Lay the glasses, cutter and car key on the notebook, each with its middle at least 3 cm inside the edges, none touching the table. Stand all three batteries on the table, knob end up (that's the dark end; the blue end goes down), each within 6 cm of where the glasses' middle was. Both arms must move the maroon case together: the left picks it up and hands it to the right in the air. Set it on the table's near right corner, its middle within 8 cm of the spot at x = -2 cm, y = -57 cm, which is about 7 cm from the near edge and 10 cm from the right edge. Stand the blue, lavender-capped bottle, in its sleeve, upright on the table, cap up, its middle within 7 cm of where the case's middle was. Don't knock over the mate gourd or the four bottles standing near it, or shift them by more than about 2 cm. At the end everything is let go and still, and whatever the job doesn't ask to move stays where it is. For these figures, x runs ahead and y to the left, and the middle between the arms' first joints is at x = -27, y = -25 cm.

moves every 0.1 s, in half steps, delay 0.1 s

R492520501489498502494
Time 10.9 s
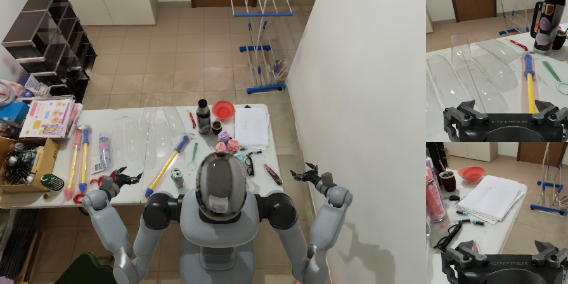C561 R617802381467557575591499541102e597773248 L389804377529558576594500465102e418774247

R482540499479496507494
R474556500472494508483
R469562501470492507486
R467564501473492506478e561472524
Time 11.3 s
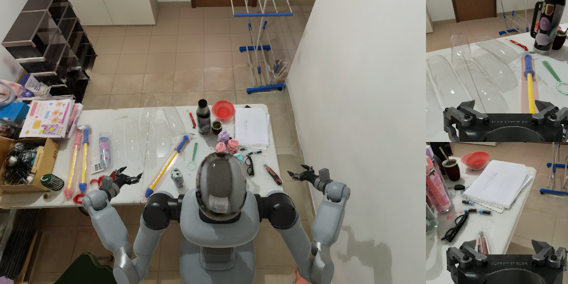C561 R613811380462566565590509543090e604771251 L389804377529558576594500465102e418774247

R469566501473492502485e559472526
R468572495474490498478
R468566499478490497485
R482538501488494498491
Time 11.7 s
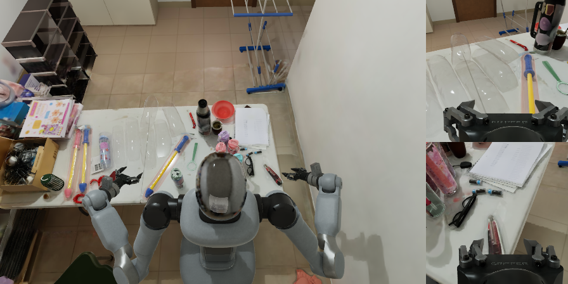C561 R607824380459577549587518546065e614767257 L389804377529558576594500465102e418774247

R484532501492496497495
R484540501491494494500e531480519
R480540501490494496500e549460522
R490526496492496497500
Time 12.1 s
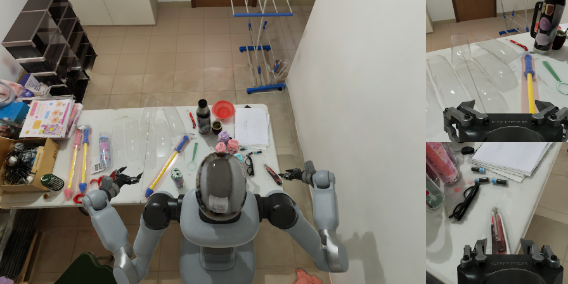C561 R603831381459580543586519547057e619765261 L389804377529558576594500465102e418774247

R491524492492496497500
R490522496495496495500
R491522494495496495500
R490518496
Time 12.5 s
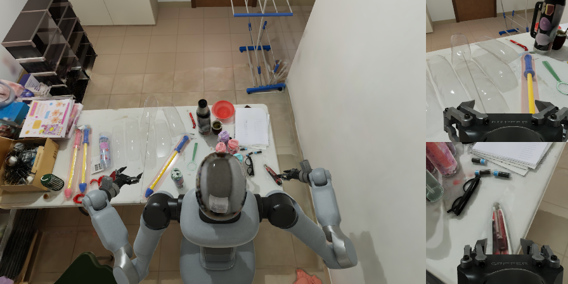C561 R601835381460583539585518549057e625760264 L389804377529558576594500465102e418774247

R494516497496496497500e507494507
R494514497
R496510501
R496510501498498498500e517482509
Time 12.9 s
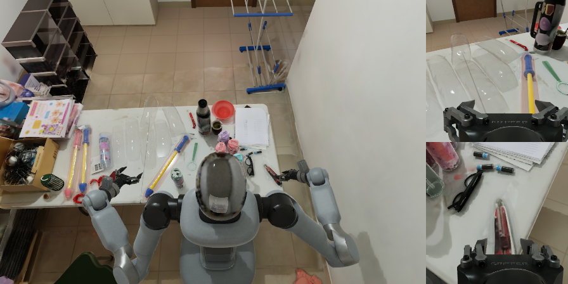C561 R600838380460584536584518550057e627758265 L389804377529558576594500465102e418774247

R496510501e522476514
R498508498
R499508494
R500504498
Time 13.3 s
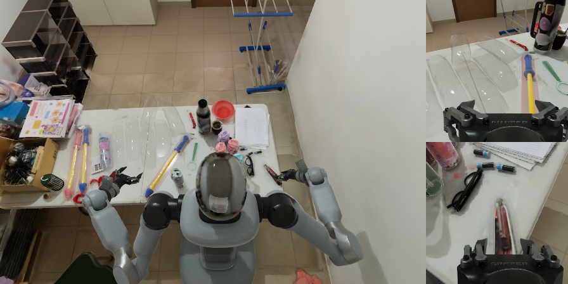C561 R599840381461585535584518551057e630756267 L389804377529558576594500465102e418774247

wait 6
R498504502
R495506503
R495508505
R497506504e518478511
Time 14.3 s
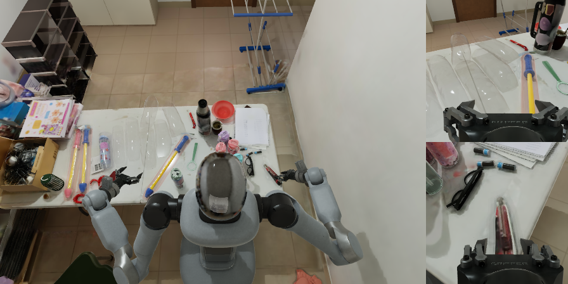C561 R598841381461585535584518551057e630755268 L389804377529558576594500465102e418774247

R495506503e524470514
R498510498
R494512499
R495508503
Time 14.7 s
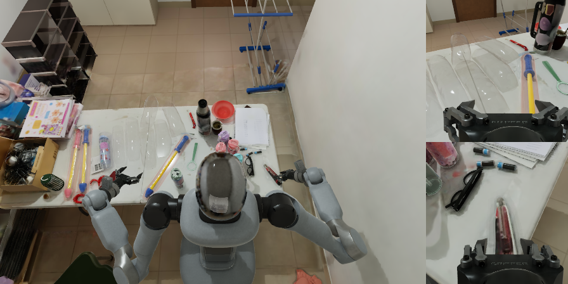C561 R597843382461585535584518551057e633752270 L389804377529558576594500465102e418774247

R497506506e520474515
R497508506e525468520
R498512498498500498500
R496510497
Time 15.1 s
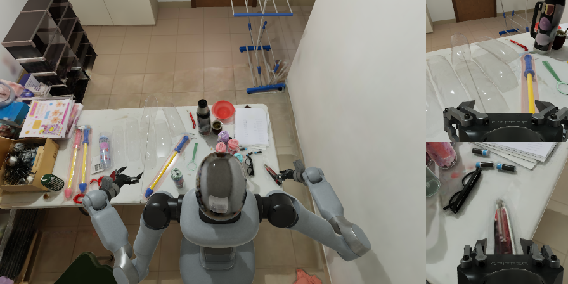C561 R597844383461585536584517551057e636749273 L389804377529558576594500465102e418774247

R493506503e516478517
R495508505e521470524
R498512500
R496510499
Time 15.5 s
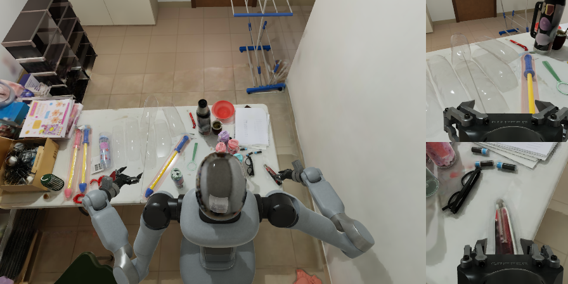C561 R596846383461585536585518550057e638746275 L389804377529558576594500465102e418774247

R497504506e513480518
R497506506e519472523
R498510502
R496508501
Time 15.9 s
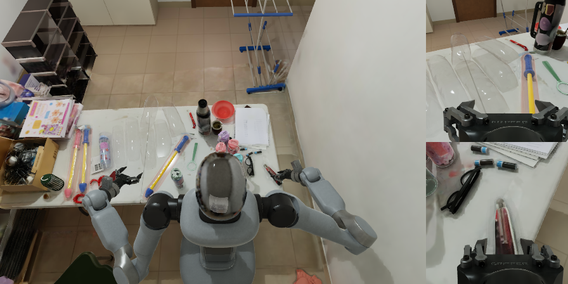C561 R595847384461585536585518550057e640743279 L389804377529558576594500465102e418774247

R497506504500502500500e511484518
R497508506e513478522
R498510502
R498508502
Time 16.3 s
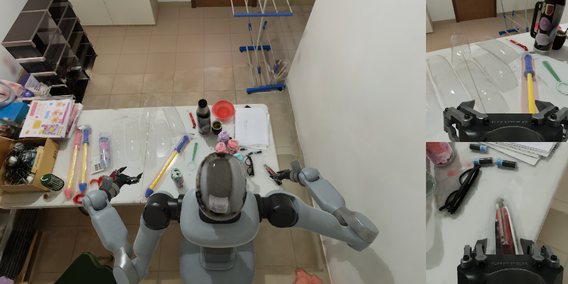C561 R594849384462585536585518549057e642740282 L389804377529558576594500465102e418774247

R497508504
R497508504e509486520
R497508504e510482524
R502508502
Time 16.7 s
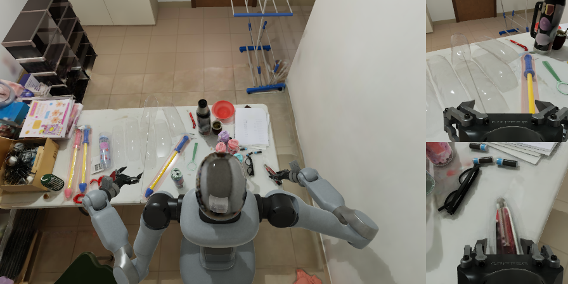C561 R593851385461585536585518549057e642740284 L389804377529558576594500465102e418774247

R500500500
R500500500
hold
hold
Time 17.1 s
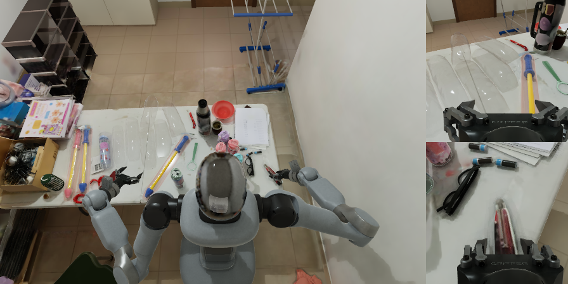C561 R594851386462585536585517550057e643739285 L389804377529558576594500465102e418774247

R498498498500500500488
R496494497500500500488
R496496497500500500460
R498498500500500500460e505488507
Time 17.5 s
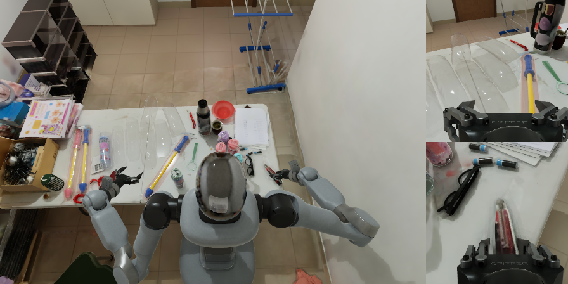C561 R593850386462585536585517550041e643738285 L389804377529558576594500465102e418774247

R498500498500500500464e505488507
R498500498500500500467
R498500500500500500467
R498500498500500500467
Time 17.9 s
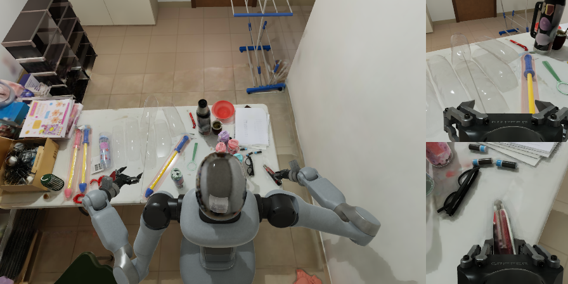C561 R593850386462585536585517549034e644737286 L389804377529558576594500465102e418774247

R501482494
R505466493
R509448491
R510438487e514420504
R504462490e508452503
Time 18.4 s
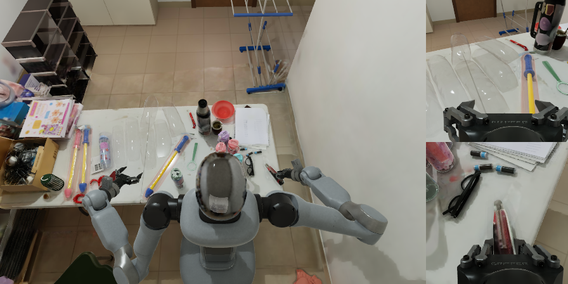C561 R595844385462585537586518548034e646729286 L389804377529558576594500465102e418774247

R497492491
R497500495
R498498502
hold
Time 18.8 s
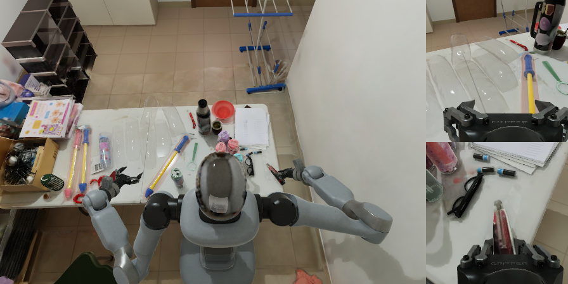C561 R596839383462585536585517549034e647723287 L389804377529558576594500465102e418774247

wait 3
R492498525506506503490
R488498549513512506490
R490500561517514505490
R490504563515516505490
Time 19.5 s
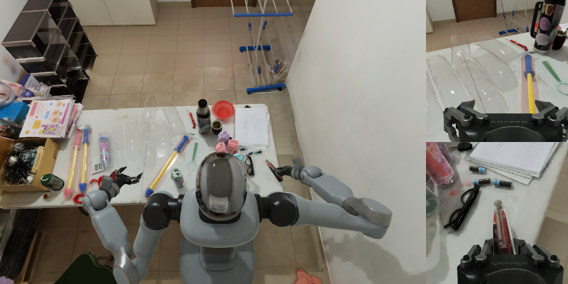C561 R594839390462581544588517545034e647723290 L389804377529558576594500465102e418774247

R489500569515516505490
R484496576517518507490
R486494577515516506490
R484496574511516506490
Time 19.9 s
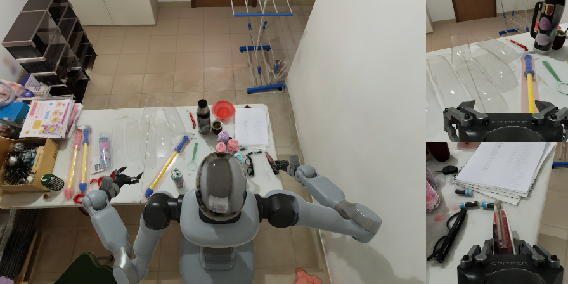C561 R592839404465575557592515536034e644737288 L389804377529558576594500465102e418774247

R486496577509516506490
R484494574507514505490
R488494575506514503490
R486492575504514503490
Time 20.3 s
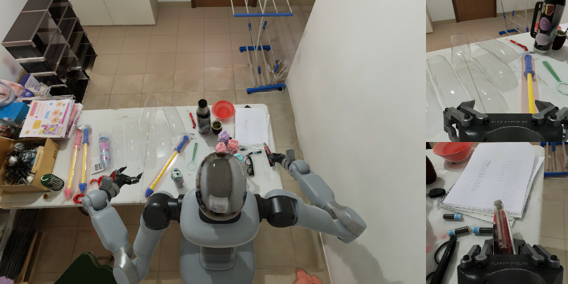C561 R589839418470570565595516527034e638753290 L389804377529558576594500465102e418774247

R484492574502514502490
R486492577502512502490e477540555
R486494577498510502490e481530566
R490494575496510499490
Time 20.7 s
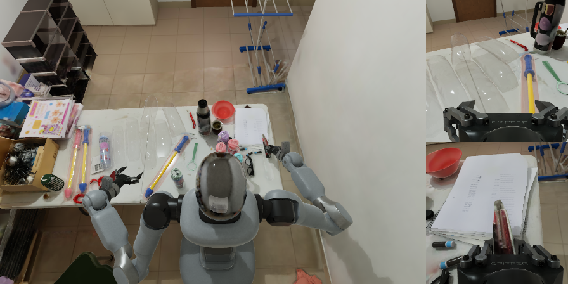C561 R587838433476570567597517517034e632764299 L389804377529558576594500465102e418774247

R486494575494510501490
R484496574492510501490e473522579
R486496577490510500490e476510587
R488500575488508498490
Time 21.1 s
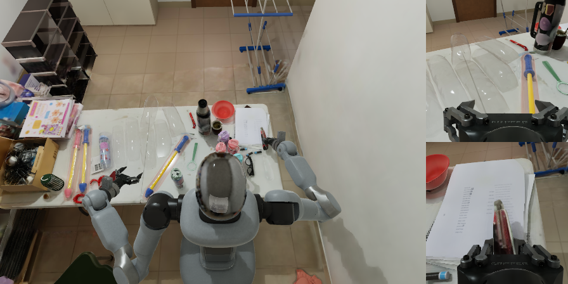C561 R584838447481574565598518509034e626770314 L389804377529558576594500465102e418774247

R489504567488506498490
R490508559486506498490e497458595
R497516544488504496490e498464573
R503520533494502497490
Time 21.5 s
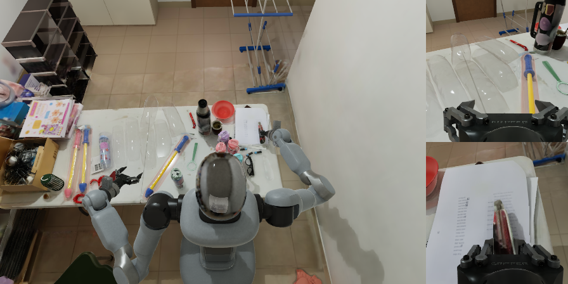C561 R581840458483579558598519503034e624767330 L389804377529558576594500465102e418774247

R502524514
R499520504
R498510502500500500516e508482511
R498502502500498500516e511480510
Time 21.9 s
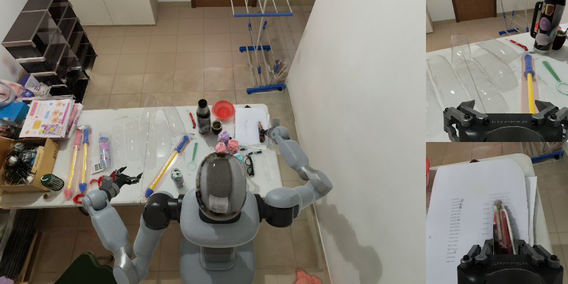C561 R582844462485581557598517501034e622766336 L389804377529558576594500465102e418774247

R504498503500498498514
R502500500500500500505
hold
hold
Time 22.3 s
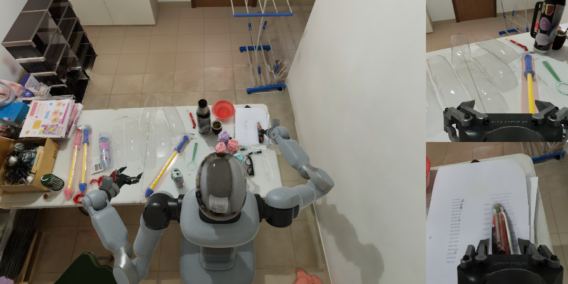C561 R582844463485581557598517502048e623763337 L389804377529558576594500465102e418774247

hold
R498486500
R498470500
R500450502
R499438504e527456508
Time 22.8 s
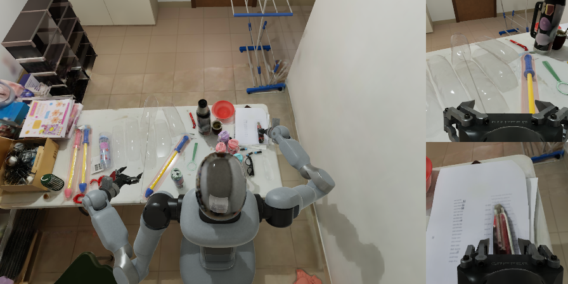C561 R582841462485581556598518501049e624762337 L389804377529558576594500465102e418774247

R499456504e523462510
R504482503
hold
hold
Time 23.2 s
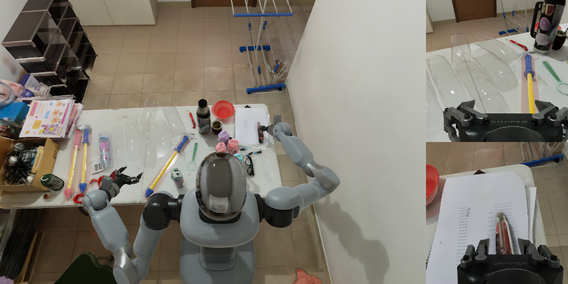C561 R582834463485581557598518502049e627757337 L389804377529558576594500465102e418774247

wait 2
R492500476495498495500
R483500453489496492500
R471500439487494492500
R474498437487492492500e524454504
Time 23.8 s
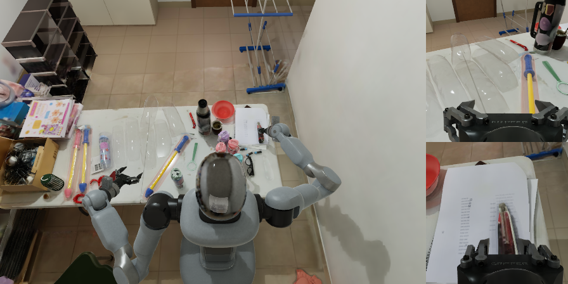C561 R580835456487584552599514502049e629756337 L389804377529558576594500465102e418774247

R474494437487492492500e523454506
R479494440489494490500
R473498439489494492496
R472502435489494494500e512474500
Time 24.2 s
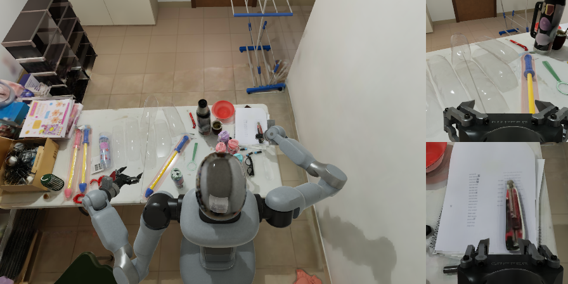C561 R575835443490590543600508504048e632749337 L389804377529558576594500465102e418774247

R476500437491494494495
R478500438491494494500
R476504437491494494500
R474508435493494495500e510476502
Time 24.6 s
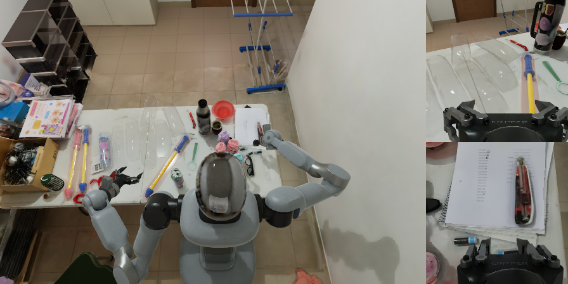C561 R571835431493593537600505507044e634746336 L389804377529558576594500465102e418774247

R475510431492494497500e510472502
R480504436493494495500
R478506438492496497500
R474508437494496497500
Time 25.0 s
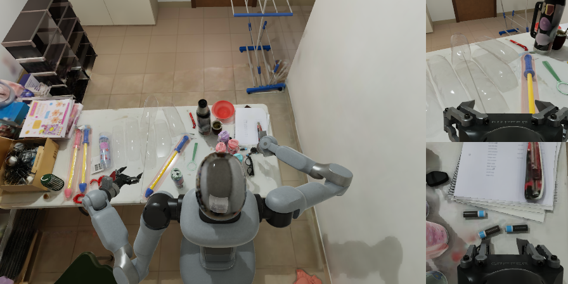C561 R567837418495595531599502510043e636742336 L389804377529558576594500465102e418774247

R486508459e505482505
R486508463e505480507
R489502466498498500500
R486506459
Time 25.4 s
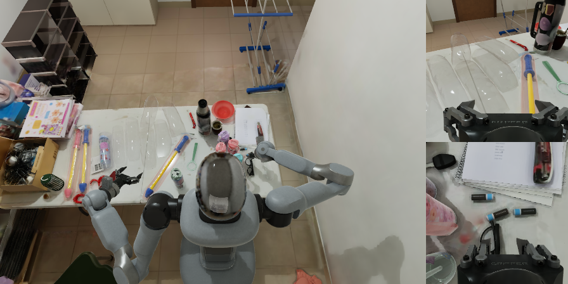C561 R563839407496596528599501512043e637740335 L389804377529558576594500465102e418774247

R491502478
R493506479496500499500
R493504481e500486510
R491504480e500482510
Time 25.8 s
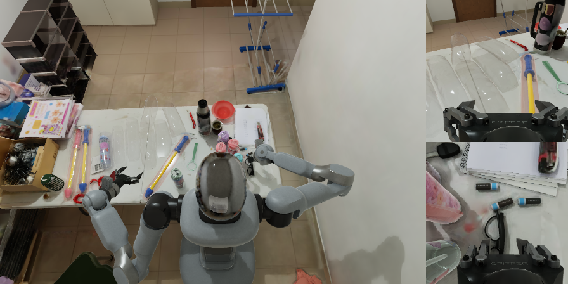C561 R562839403496596527599501512043e637740335 L389804377529558576594500465102e418774247

R494500487
R496500489500498500500
R495500491
R496502489
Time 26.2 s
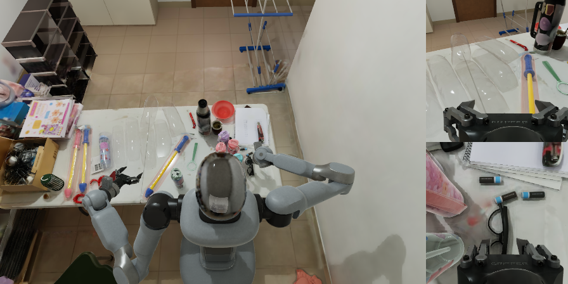C561 R560840399496596526599501513043e637738336 L389804377529558576594500465102e418774247

R498502489e500488510
R498504488e500486512
R497500495
hold
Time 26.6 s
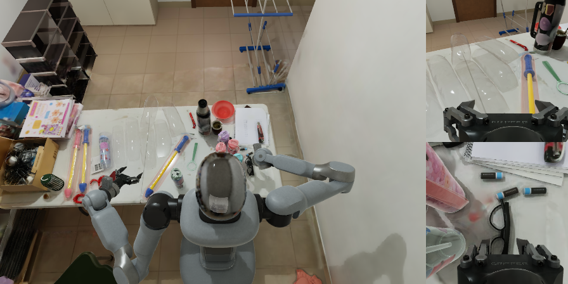C561 R560841397496597526599500513043e638736337 L389804377529558576594500465102e418774247

hold
R499498504
R499498504
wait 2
R499510504500496500500
R503522509500494500500
R503532509498494498500
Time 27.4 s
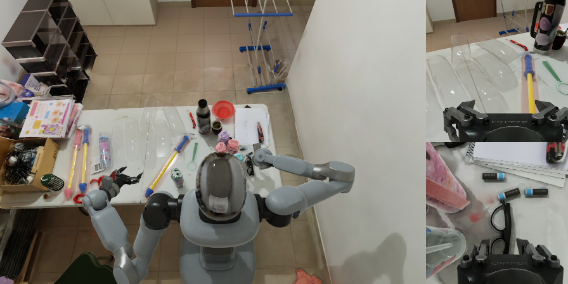C561 R559841397496596526599501514043e637736337 L389804377529558576594500465102e418774247

R503538507498494498500
R499536506
R504534503498496500500e491498517
R500526502e493492519
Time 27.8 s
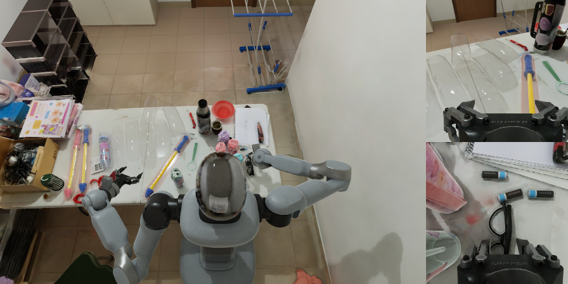C561 R559848400495596526598500518043e636738339 L389804377529558576594500465102e418774247

R503516505
R501508504500500500460
R502506500500502500460
R503506496498502500468
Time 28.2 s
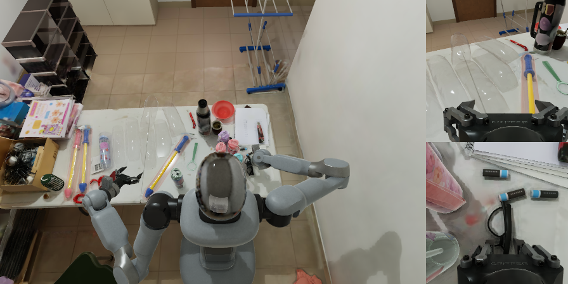C561 R559850401494596526598500519024e635737341 L389804377529558576594500465102e418774247

R501502496498500500484
R501500496500500500484
R501500496500500500484
R501484494
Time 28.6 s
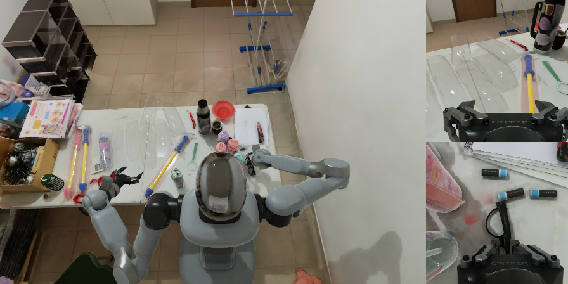C561 R560850400495597526598500519017e635737341 L389804377529558576594500465102e418774247

R501466492
R501446496
R501434496
R500456498
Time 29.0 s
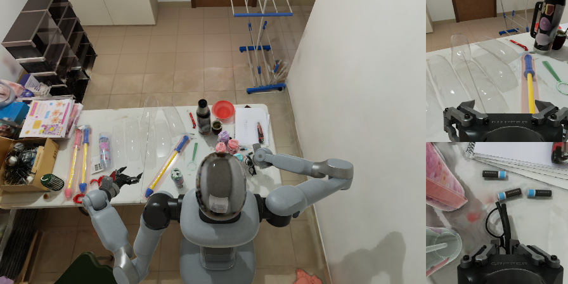C561 R560843398495597525598500519017e637734339 L389804377529558576594500465102e418774247

R498484502e502486502
Re499492506
hold
hold
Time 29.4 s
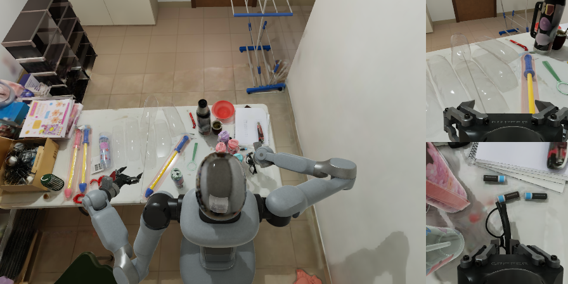C561 R560839399495597526598500519017e638732339 L389804377529558576594500465102e418774247

hold
R500500524
R505500547
R509496568504500499490
R510496575
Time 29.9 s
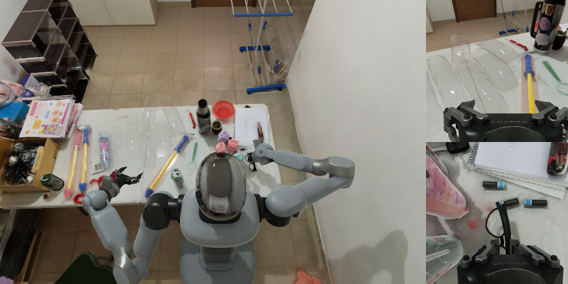C561 R560839404494597526598501519017e636732342 L389804377529558576594500465102e418774247

R510496577
R512496577504502499490e480484537
R512496577e480480539
R514498575
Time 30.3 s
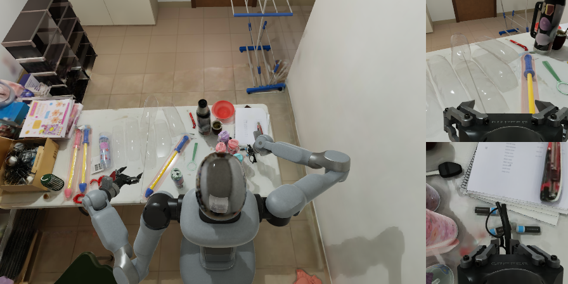C561 R561839419494596528598500519017e633731348 L389804377529558576594500465102e418774247

R516496578502500498490
R514496577
R512496577504502501490
R512496577e471476542
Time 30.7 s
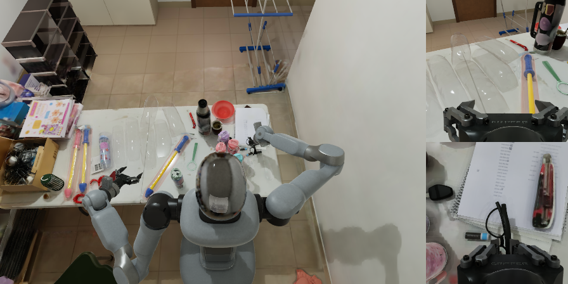C561 R563838434494596529598500520017e628729355 L389804377529558576594500465102e418774247

R514496575502502498490e466470545
R518494580505500497490
R516498576
R517500574502502498490
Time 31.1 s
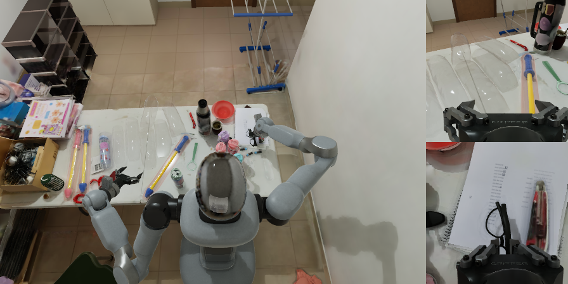C561 R565837449494595531598500520017e621726363 L389804377529558576594500465102e418774247

R514498575e457482542
R512500575504502499490e453478543
R519506570505502497490
R517514559
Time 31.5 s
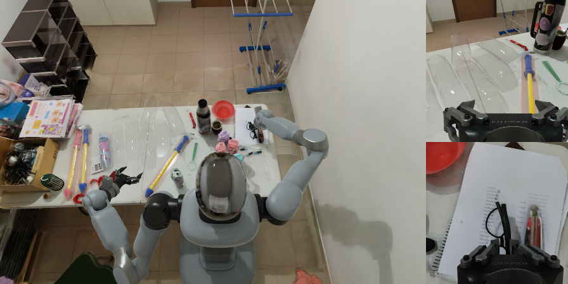C561 R565837461494594532598500519017e614724370 L389804377529558576594500465102e418774247

R512524538
R511532522e466496523
R509532506e473488518
R509520506
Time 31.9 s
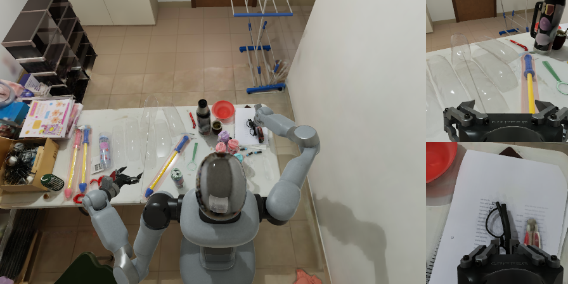C561 R567842470494594533598500519017e606726375 L389804377529558576594500465102e418774247

R506508503502500498517
R502504500502500500517
R503506494500500500514
R503506496
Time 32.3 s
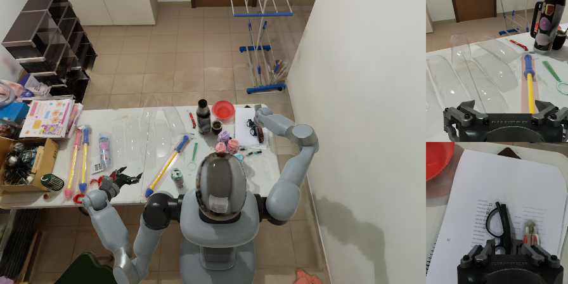C561 R568843471495594534598499519030e605725376 L389804377529558576594500465102e418774247

R503506496
R503504496
R503504496
R503488496
R503474496
R502452500e501452504
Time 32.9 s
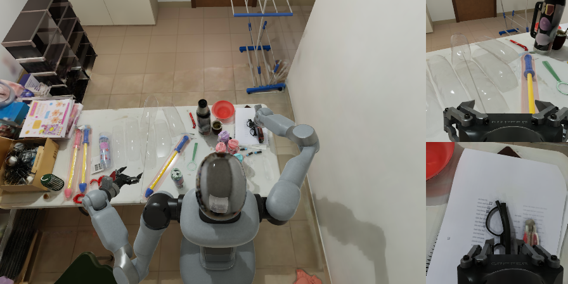C561 R568842470495594534598499519032e605723376 L389804377529558576594500465102e418774247

R500442500e501440504
R502460502
R502490500
R505506495
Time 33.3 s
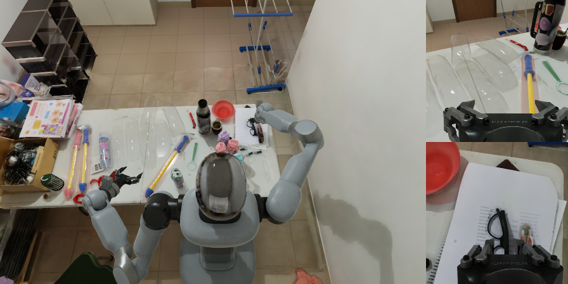C561 R567833471495594535598499519032e606716376 L389804377529558576594500465102e418774247

R503504496
R503504496
R503504496
R503504496
R503504496
R503504496
R503504496
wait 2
